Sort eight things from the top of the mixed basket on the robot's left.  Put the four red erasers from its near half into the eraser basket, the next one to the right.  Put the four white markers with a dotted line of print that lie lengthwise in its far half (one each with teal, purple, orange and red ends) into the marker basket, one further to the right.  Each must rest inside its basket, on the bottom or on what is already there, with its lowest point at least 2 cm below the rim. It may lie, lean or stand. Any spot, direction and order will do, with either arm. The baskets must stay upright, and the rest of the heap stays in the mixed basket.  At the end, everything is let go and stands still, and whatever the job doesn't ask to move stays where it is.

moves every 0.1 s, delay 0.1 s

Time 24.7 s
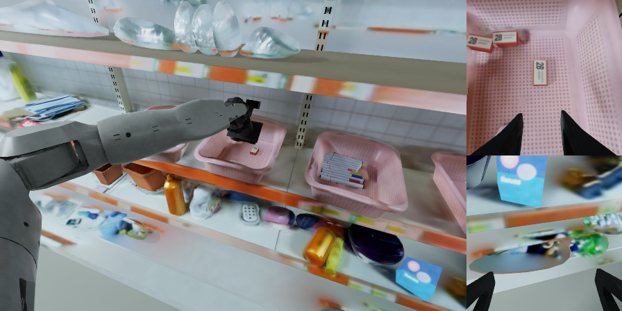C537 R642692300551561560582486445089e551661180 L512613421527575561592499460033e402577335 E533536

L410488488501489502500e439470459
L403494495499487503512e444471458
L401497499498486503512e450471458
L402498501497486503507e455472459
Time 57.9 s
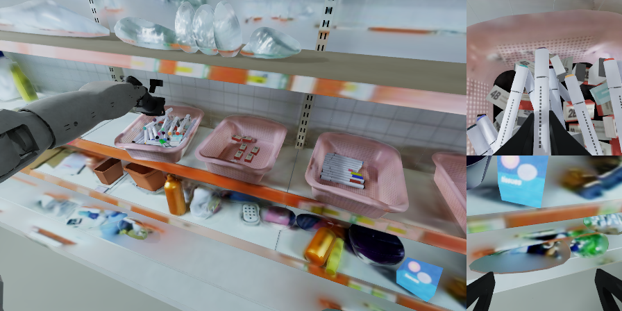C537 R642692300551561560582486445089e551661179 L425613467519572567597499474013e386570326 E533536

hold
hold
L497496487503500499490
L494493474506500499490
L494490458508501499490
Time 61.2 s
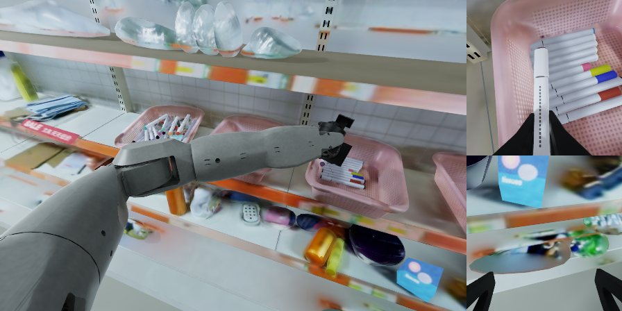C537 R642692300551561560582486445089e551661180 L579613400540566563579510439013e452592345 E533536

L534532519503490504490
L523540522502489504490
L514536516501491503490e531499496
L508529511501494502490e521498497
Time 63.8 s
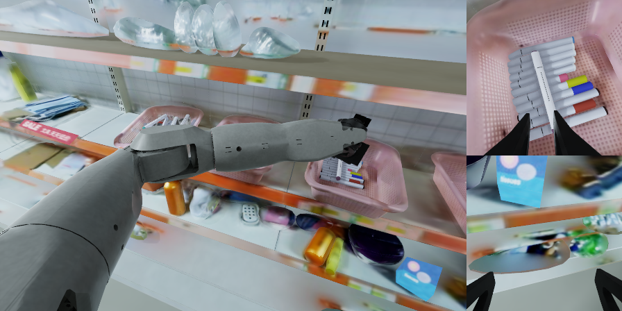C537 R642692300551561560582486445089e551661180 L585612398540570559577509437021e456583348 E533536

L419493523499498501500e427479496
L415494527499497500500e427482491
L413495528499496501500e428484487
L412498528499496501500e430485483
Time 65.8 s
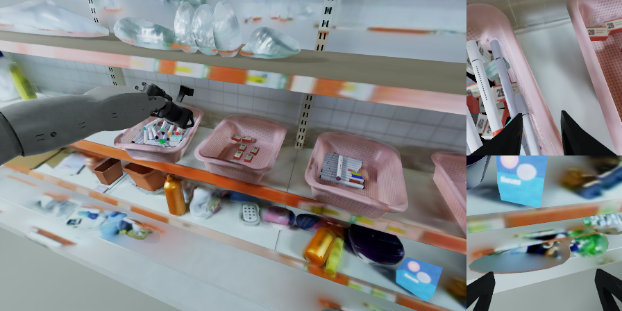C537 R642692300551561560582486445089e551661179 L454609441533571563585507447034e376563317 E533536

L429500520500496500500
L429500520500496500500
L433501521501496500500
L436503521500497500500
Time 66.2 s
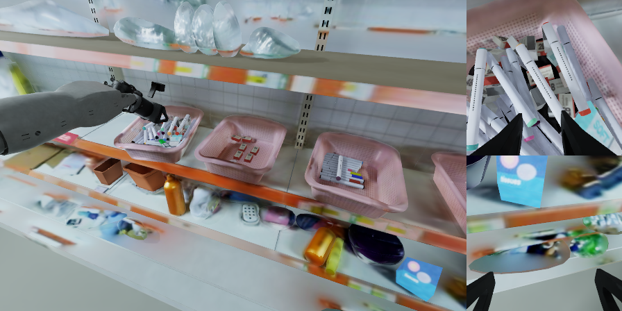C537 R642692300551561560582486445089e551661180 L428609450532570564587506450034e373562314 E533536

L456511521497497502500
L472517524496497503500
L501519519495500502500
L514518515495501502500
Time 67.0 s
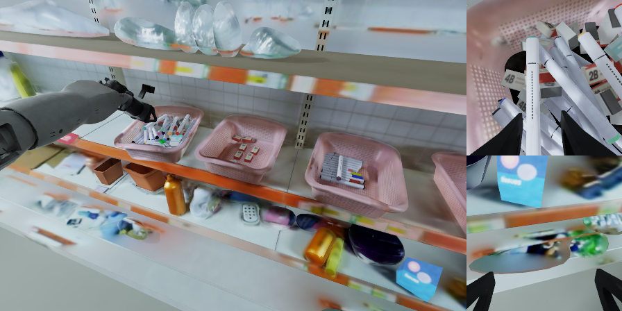C537 R642692300551561560582486445089e551661179 L415616463527574561588507452034e382566323 E533536

L494509496
L496506497
L498500499
hold
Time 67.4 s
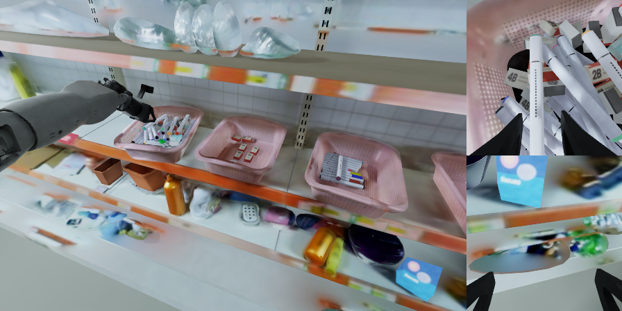C537 R642692300551561560582486445089e551661179 L414617462526575561588507453034e381567322 E533536

L498499499
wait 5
L502502506
L504505511
L505507515500499499500
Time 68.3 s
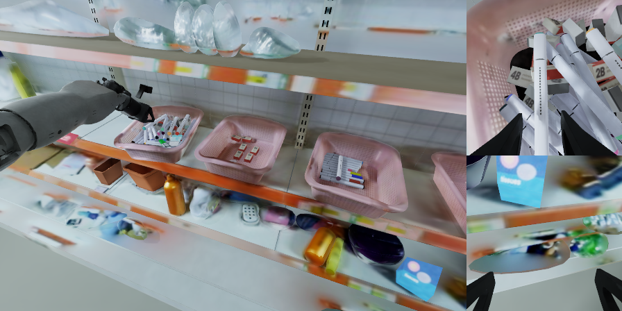C537 R642692300551561560582486445089e551661179 L412617463525575561588507454034e382567323 E533536

L513508515
L513509512
L509509508
L504508505
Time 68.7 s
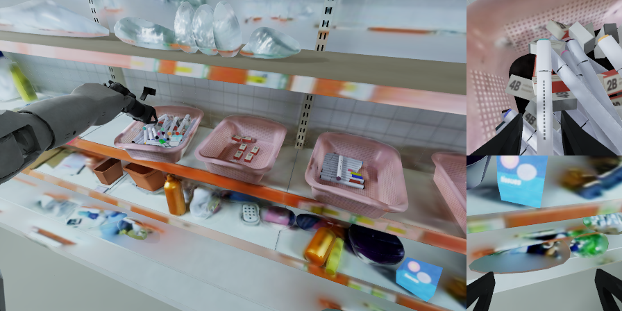C536 R642692300551561560582486445089e551661179 L415621467526575560589506454034e387570327 E533536

L503508504
L501505503500499500466
L501503501500500500466
L503501501500500500482
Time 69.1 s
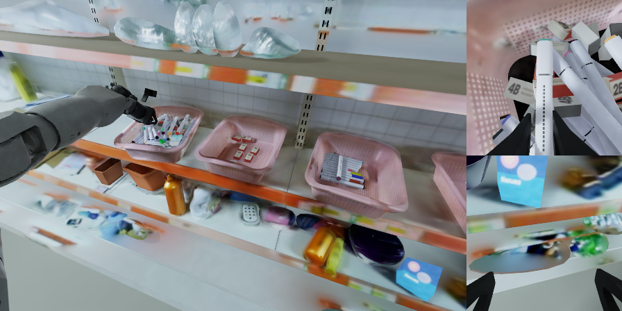C536 R642692300551561560582486445089e551661179 L414623469526575561589506454016e389571328 E533536

L503501501500500500488
L503501500500500500488
L503501500500500500488
L503495501
L502488501
L502479499
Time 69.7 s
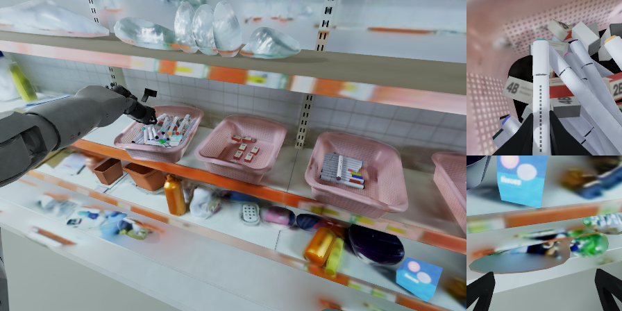C536 R642692300551561560582486445089e551661179 L415623468526575560589506455013e389571328 E533536

L502473498
L500479499
L498488501
L499496501
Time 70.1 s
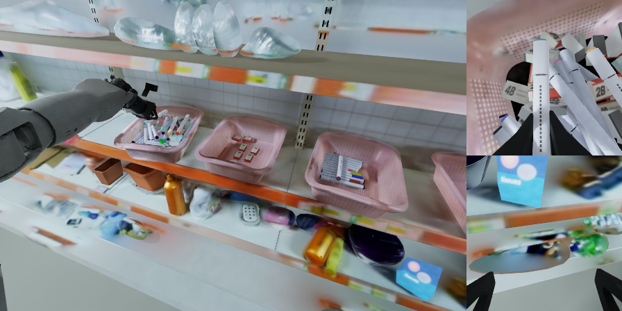C536 R642692300551561560582486445089e551661179 L416617468526576560589506454013e387569327 E533536

L501498501
L501498501
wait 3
L494494488502500499490
L489489477503500498490
L485484462504501496490
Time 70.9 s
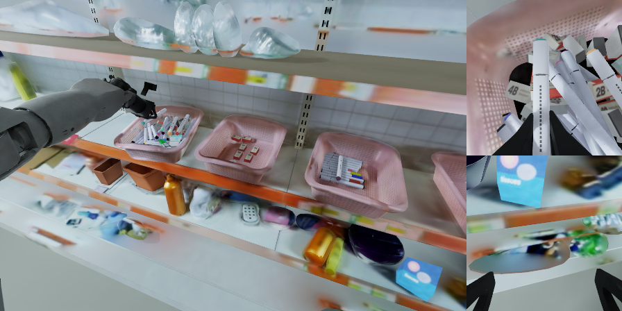C536 R642692300551561560582486445089e551661179 L417616465527574561588506454013e384568325 E533536

L480481456505500497490
L509485457503501498490e466479462
L540490461502503499490e479485475
L564497469500505499490
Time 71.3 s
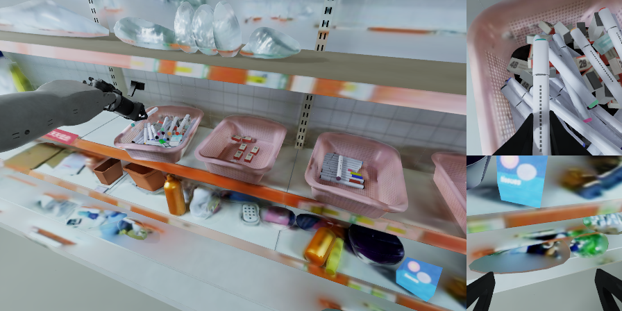C536 R642692301551561560582486445089e551661180 L414609451528570566589506455013e371561312 E533536

L574502475499505499490
L574500477499505499490
L572499478499505499490
L570498478499504500490
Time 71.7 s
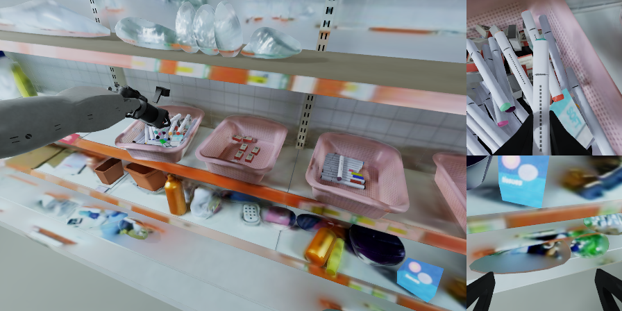C536 R642692300551561560582486445089e551661179 L440611440532571563587505451013e371561312 E533536

L571497478500504499490
L573497477500505499490
L572499477499505499490
L572498478499505499490
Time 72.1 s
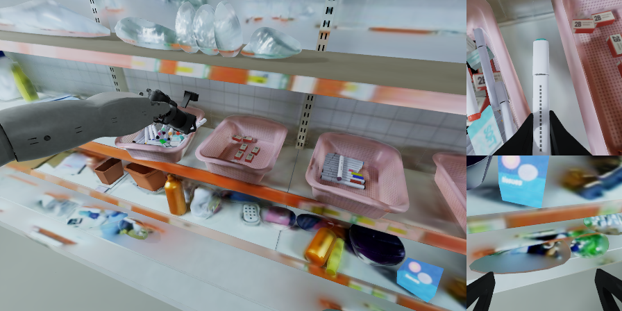C536 R642692300551561560582486445089e551661179 L466611432533571562585506448013e376564317 E533536

L573497478499505499490
L573497477499505499490
L574497476500505499490e532522524
L573498476500505499490e535525524
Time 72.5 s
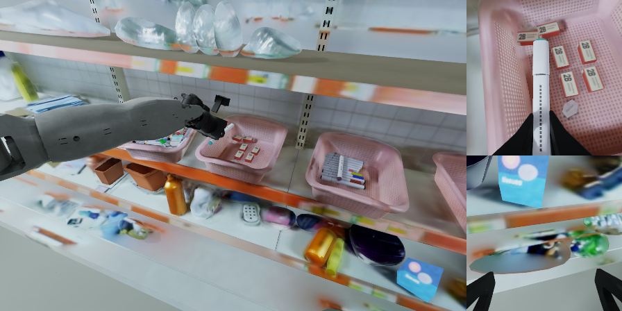C536 R642692300551561560582486445089e551661179 L492610423536571560582506443013e386569326 E533536

L576503474499504500490e541526526
L579512469497505501490e546524527
L584509467497506500490
L579500471498506499490
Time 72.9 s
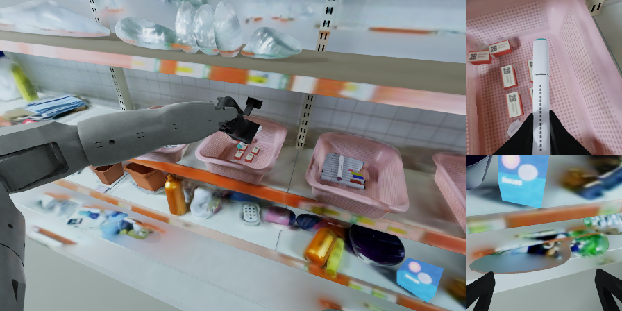C536 R642692300551561560582486445089e551661179 L517610415537572559581507441013e400577334 E533536

L574497475499505499490
L572496477500504499490
L571497477499504499490
L573499474498505499490e555499518
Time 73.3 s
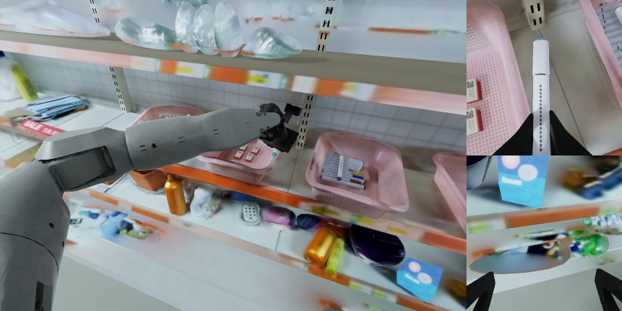C536 R642692300551561560582486445089e551661180 L544610406540572557578506437013e420584342 E533536

L574499474499505500490e557493517
L574492477500504500490
L576488477501504498490
L574499483500501499490
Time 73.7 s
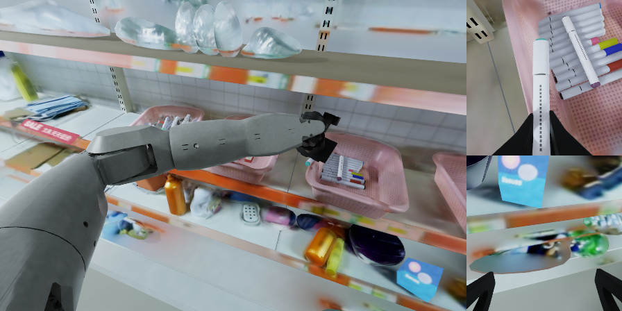C536 R642692300551561560582486445089e551661180 L569612397542573554574507433013e441584347 E533536

L570511490499498501490e568491505
L555526506499492502490e563490502
L542531519500488503490e559494498
L529528528501487502490
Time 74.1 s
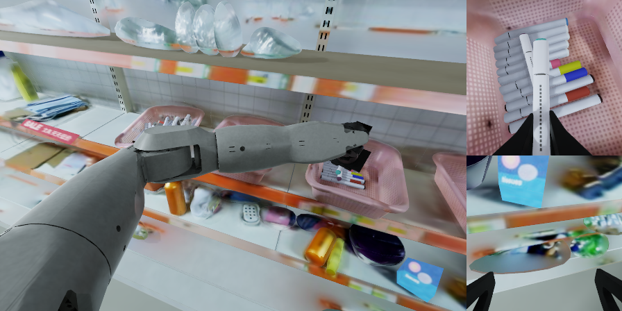C536 R642692300551561560582486445089e551661180 L590620396536575556578508438013e463584347 E533536

L521528529501487502490
L513528521500490502490
L509527513500494502490
L505524502e512498497
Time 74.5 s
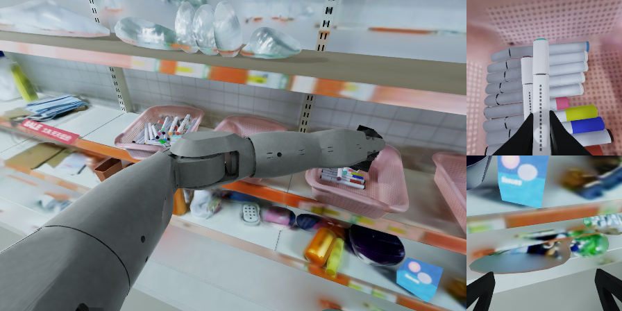C536 R642692300551561560582486445089e551661180 L598629407525574562587510452013e479585344 E533536

L504517498e505495500
L501510497498500500514
L500504500499499500508
L500500500500500499506
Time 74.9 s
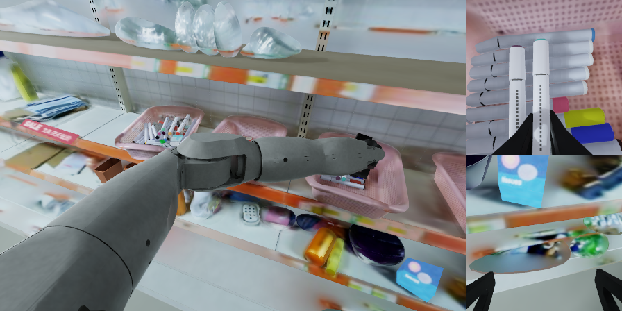C536 R642692300551561560582486445089e551661180 L599635407524574562588511453018e482585343 E533536

hold
hold
hold
hold
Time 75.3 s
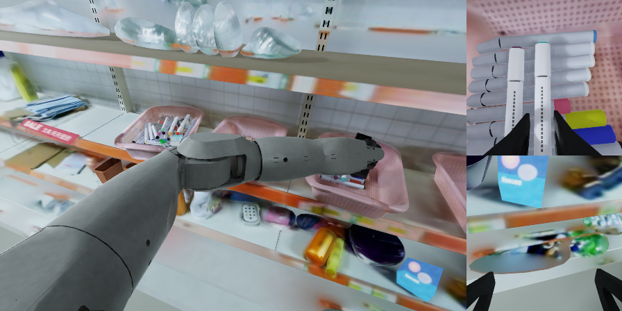C536 R642692300551561560582486445089e551661180 L599635407524574562588511453021e482585344 E533536

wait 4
L500488498
L499477497
L494466485500506499500
L490455476501511496500
L477449471502514495500e445471515
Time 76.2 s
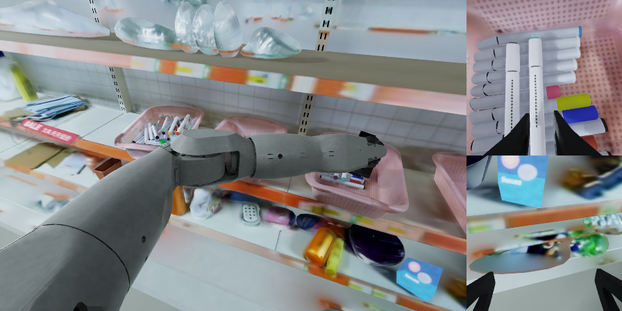C536 R642692300551561560582486445089e551661180 L598628401529574560585510448021e476583345 E533536

L466451471502515495500e437468513
L448460488502509497500e431473508
L433470503501503498500e427480503
L423485517500497500500e429486498
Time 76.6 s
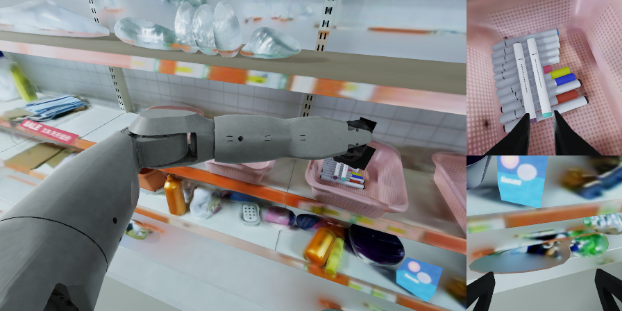C536 R642692300551561560582486445089e551661180 L587612393542571556576505436021e456575350 E533536

L417493526499493500500e430489494
L415498530499491501512e433491490
L416498532499490501512e437492487
L418498531499491501507e441493485
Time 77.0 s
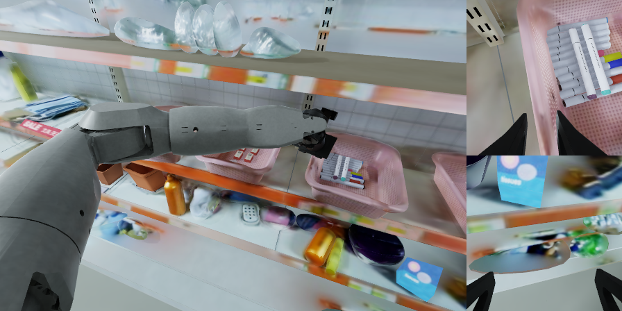C536 R642692300551561560582486445089e551661180 L561610401538572558581505441029e434571348 E533536

L422498529499491501500e446494483
L425499529499491501500
L430500527499492500500
L433499525500492500500
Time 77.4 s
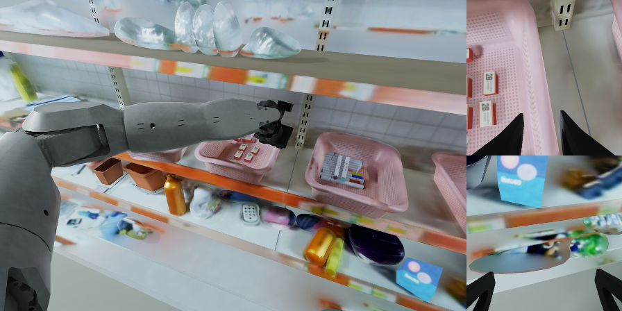C536 R642692300551561560582486445089e551661180 L532610413531573561587505451032e414569343 E533536

L433499524500492501500
L433498526501492501500
L433498527501492500500
L432498526501492500500
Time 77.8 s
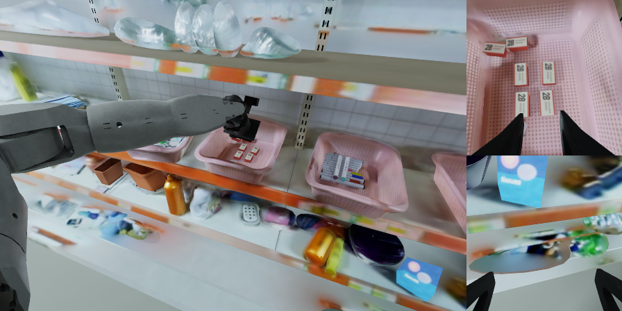C536 R642692300551561560582486445089e551661179 L508610423525573564591504459032e400567336 E533536

L430498526501492501500
L431498526501492501500
L431499526501492500500
L432499525501492500500
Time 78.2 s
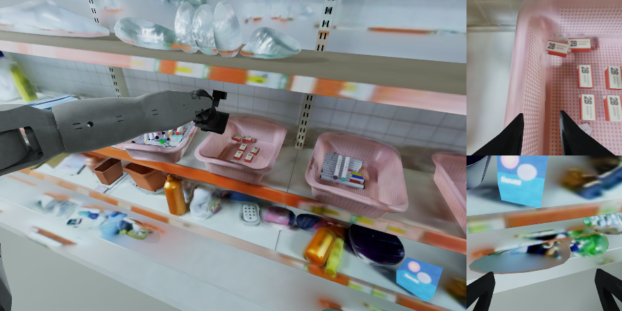C536 R642692300551561560582486445089e551661179 L483610433519572567595504469032e389565329 E533536

L431500525501492501500
L434500525501492501500
L437501525501492501500
L452507526498494501500
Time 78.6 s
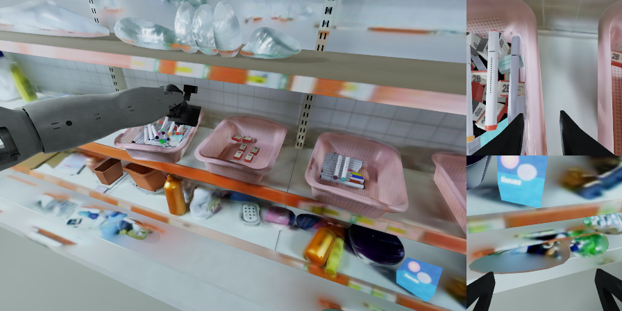C536 R642692300551561560582486445089e551661180 L457609444512570570598505479032e382564323 E533536

L466512526494496501500
L485513522493498502500
L504512518494500501500e521510517
L512507509496501500500e515509512
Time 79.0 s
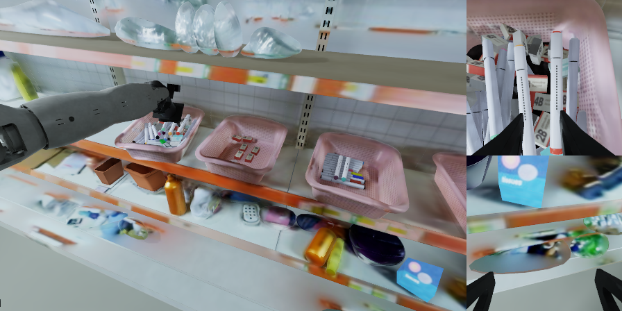C536 R642692300551561560582486445089e551661179 L442613454506575566599506485032e384565325 E533536

L507508503e508506506
L500510499
L499505499
hold
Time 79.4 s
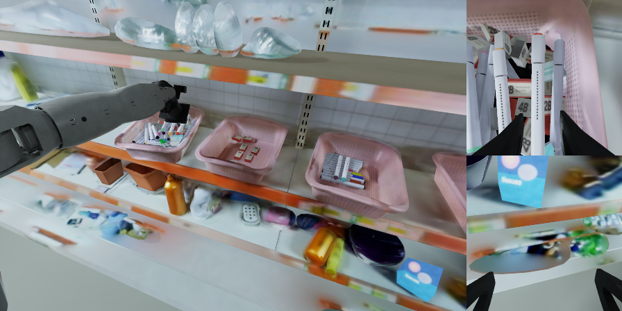C536 R642692300551561560582486445089e551661179 L447615455507577564598505483032e387567328 E533536

hold
hold
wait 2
L501502506
L502504513
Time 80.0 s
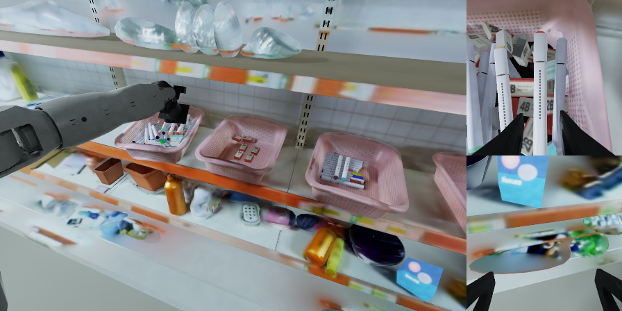C536 R642692300551561560582486445089e551661179 L446615456507577564598505483032e388567328 E533536

L502506516
L509508515501501500500
L507510511
L505511508
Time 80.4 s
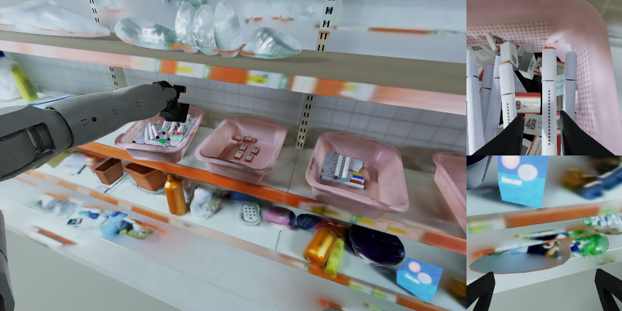C536 R642692300551561560582486445089e551661179 L446617462506576565599506484032e391569331 E533536

L502511505
L501511503
L501507501500500500468
L502504500500500500468
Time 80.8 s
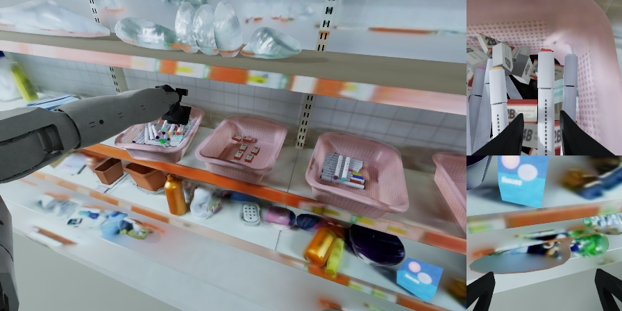C536 R642692300551561560582486445089e551661179 L446621464506576565599506484025e394570332 E533536

L502501500500500500483
L502501500500500500488
L502501500500500500488
L502501500500500500488
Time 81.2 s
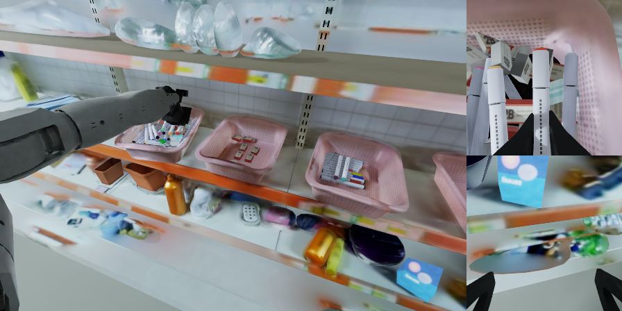C536 R642692300551561560582486445089e551661179 L446622464506576565599506484013e394570332 E533536

L502495500
L503489500
L503479498
L502473497
L503478498
L498488501
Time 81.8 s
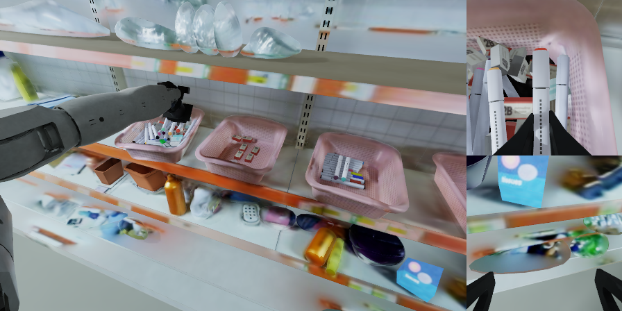C536 R642692300551561560582486445089e551661179 L448617463506576564598507483013e394569332 E533536

L496497500
L497499500
L499499499
L498499499
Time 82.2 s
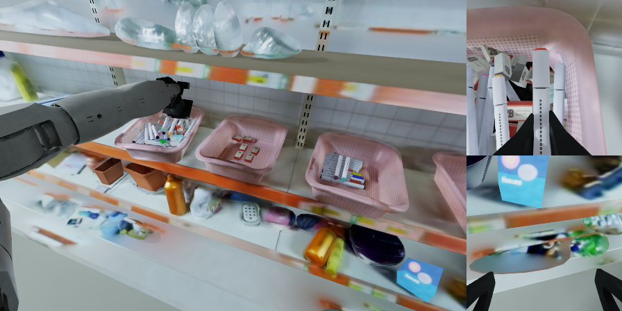C536 R642692300551561560582486445089e551661179 L448614463507576565598506483013e393568332 E533536

L498499500
L498499500
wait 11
L498495487502500499490
L496490474504500498490
L498486460505501497490
L498484455506501498490
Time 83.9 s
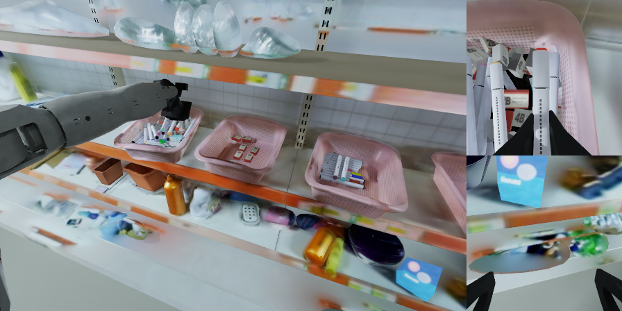C536 R642692300551561560582486445089e551661180 L448612456508574567598505483013e387567328 E533536

L522488458504504499490
L545493465502506499490
L566497471501509499490
L575498473500510499490
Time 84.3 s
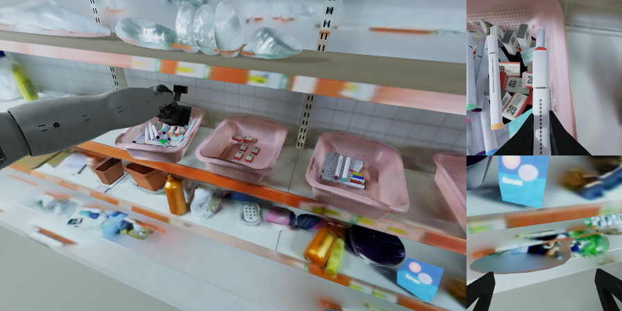C536 R642692300551561560582486445089e551661179 L455609441511570570598505480013e379564321 E533536

L576498475500509499490
L574496476500509499490
L572496475500509499490
L572496475500509499490e529514521
